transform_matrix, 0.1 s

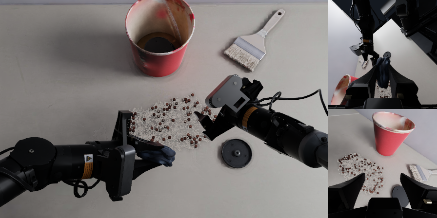R 341 -119 107, 60 46 -65, 69 -71 14, 93. L 184 12 204, 19 -86 -48, -81 14 -57, 25. Camera -2 -8 850, 40 1 -92, 0 -100 -1
right matrix: 0.394 0.693 0.604 0.341 0.535 -0.707 0.463 -0.119 0.747 0.141 -0.649 0.107; gripper: 0.093
left matrix: -0.551 -0.813 0.188 0.184 -0.495 0.137 -0.858 0.012 0.672 -0.566 -0.478 0.204; gripper: 0.025

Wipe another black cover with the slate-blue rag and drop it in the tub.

right matrix: 0.356 0.742 0.569 0.320 0.554 -0.657 0.511 -0.130 0.753 0.133 -0.645 0.101; gripper: 0.094
left matrix: -0.554 -0.812 0.186 0.184 -0.493 0.140 -0.858 0.011 0.671 -0.567 -0.478 0.204; gripper: 0.000
